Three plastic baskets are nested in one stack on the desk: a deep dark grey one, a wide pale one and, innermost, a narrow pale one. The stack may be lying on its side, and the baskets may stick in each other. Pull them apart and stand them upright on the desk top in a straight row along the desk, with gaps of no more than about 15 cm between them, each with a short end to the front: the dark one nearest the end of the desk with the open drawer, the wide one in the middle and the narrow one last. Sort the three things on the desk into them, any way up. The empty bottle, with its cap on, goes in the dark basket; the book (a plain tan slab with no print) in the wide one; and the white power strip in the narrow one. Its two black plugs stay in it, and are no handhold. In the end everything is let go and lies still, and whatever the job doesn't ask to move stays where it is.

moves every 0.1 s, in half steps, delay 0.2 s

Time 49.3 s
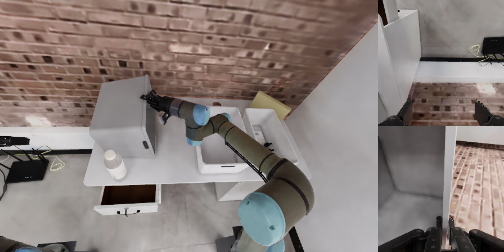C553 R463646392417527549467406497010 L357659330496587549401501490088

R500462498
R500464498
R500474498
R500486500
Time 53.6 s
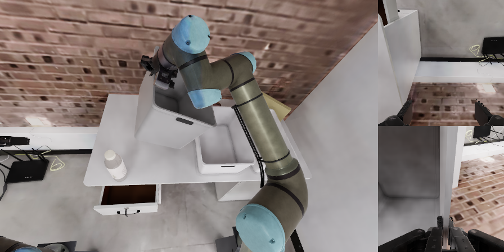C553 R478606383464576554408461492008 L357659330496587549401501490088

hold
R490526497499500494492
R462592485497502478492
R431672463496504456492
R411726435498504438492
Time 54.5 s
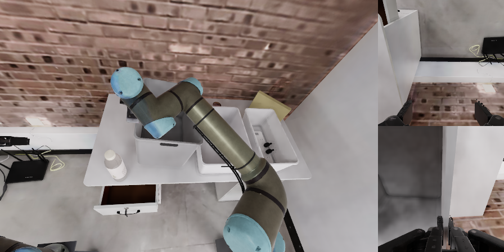C553 R463645371496584555400499494008 L357659330496587549401501490088

R495514491
hold
hold
hold
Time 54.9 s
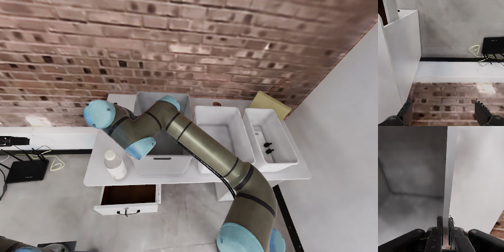C553 R458657365506582558401513492008 L357659330496587549401501490088

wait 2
R500502502
R500504502
R500508502502500500491
R500510500
R500510500
R500508498
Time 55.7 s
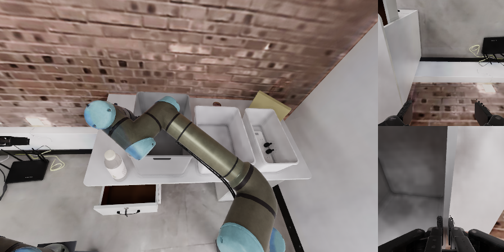C553 R458658365506581558401513492008 L357659330496587549401501490088

R500508500
R500508500
R500506500500500498540
R502502500500500498540
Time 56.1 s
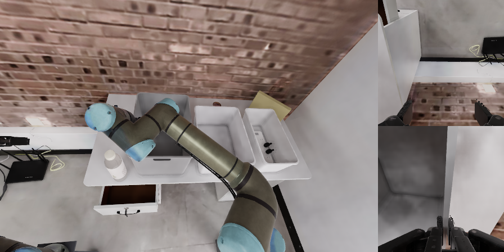C553 R458660365506581558401513493008 L357659330496587549401501490088

R502500500500500498540
R498506498500500498540
R498494498500500500540
R498480498500500500540
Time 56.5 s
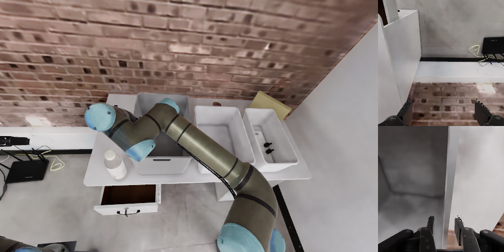C553 R458660365506581558401513493038 L357659330496587549401501490088

R500468500500500500530
R500466502500500500518
R500470502500500500506
R500470500
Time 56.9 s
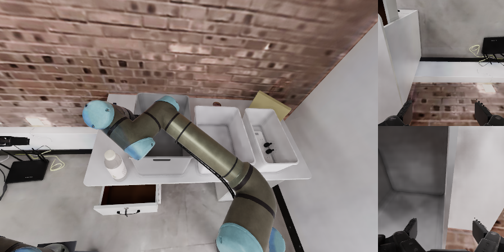C553 R458656365506581559401513493084 L357659330496587549401501490088

R500470500
R500470500
R500482502
R500494502
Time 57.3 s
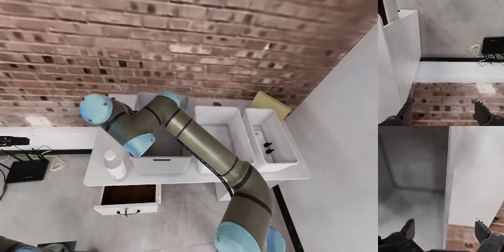C553 R458650365506581559401513493087 L357659330496587549401501490088

hold
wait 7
R509500507498498498500
R532500526496498497500
R567496554491494495500
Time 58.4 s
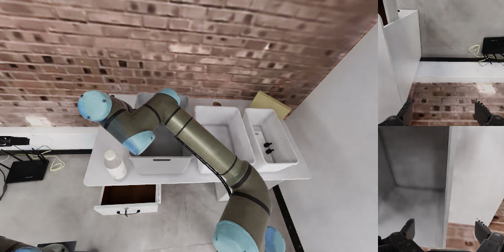C553 R458649365506581559401513492087 L357659330496587549401501490088

R607490579487492496500
R639488595485488496500
R666488600484488498500
R686488597484484498500
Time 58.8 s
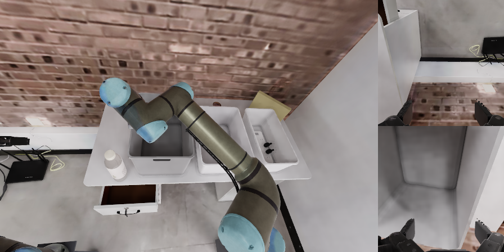C553 R468649373507583555402516489087 L357659330496587549401501490088

R701488589486482500500
R703490575488480502500
R701492557492480503500
R689490540495478505500
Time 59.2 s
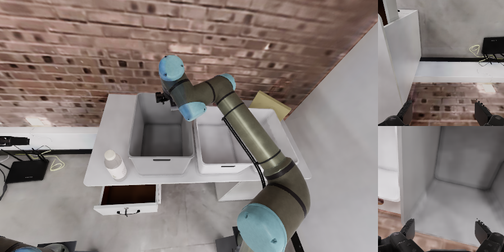C553 R500648391504589546404515478087 L357659330496587549401501490088

R673494526499480504500
R649494515501482504500
R624496506502486504500
R593496500504488503500
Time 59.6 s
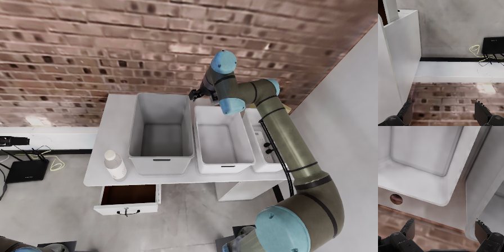C553 R537647400495591542408512464087 L357659330496587549401501490088

R556498497504492501500
R524498497
R506498497
R500496498
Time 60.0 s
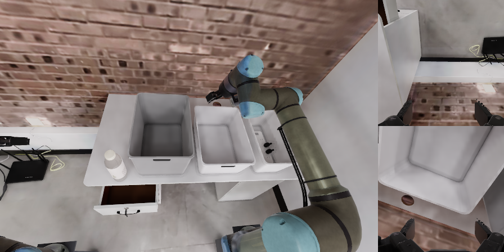C553 R553647401491590543410511458087 L357659330496587549401501490088

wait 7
R507502505
R523504519498498498500
R548508542493494495500
R575514563489488493500
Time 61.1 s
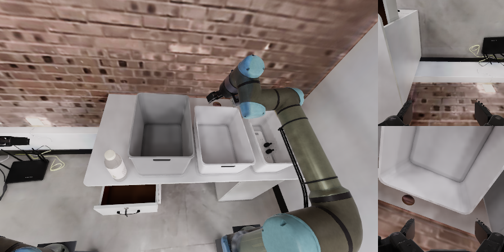C553 R554647401491590543410511457087 L357659330496587549401501490088

R599520580487486492500
R624524589487484492500
R645530594485482492500
R667534591485478494500
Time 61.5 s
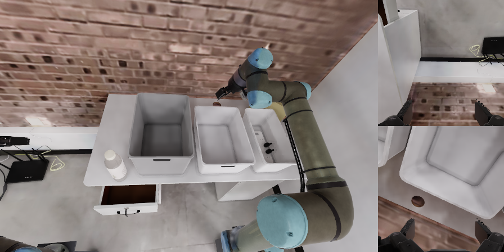C553 R565648410492592538413512452087 L357659330496587549401501490088

R682538585483478496500
R695540576486478500500
R700542565486478502500
R700542551489478506500
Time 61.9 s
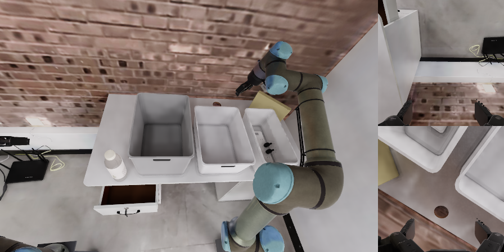C553 R597654428491596528422510439087 L357659330496587549401501490088

R692540538491480505500
R680540523493482507500
R661536514495484507500
R636532505497488506500
